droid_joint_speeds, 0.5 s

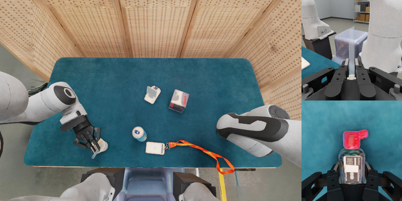R joints -16 8 -8 -159 4 167 29, 343 -408 26, 0 0 -100, -98 20 0, 44. L joints 1 14 19 -145 -18 89 132, 186 250 128, -75 -56 -36, -60 80 0, 10. Camera 196 -7 761, 36 4 -93, 9 -100 -1

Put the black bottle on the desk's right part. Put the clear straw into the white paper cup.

[0.00, 0.00, 0.00, 0.00, 0.00, 0.00, 0.00, 0.86, 0.00, 0.01, 0.00, 0.01, 0.00, 0.00, 0.00, 0.94]
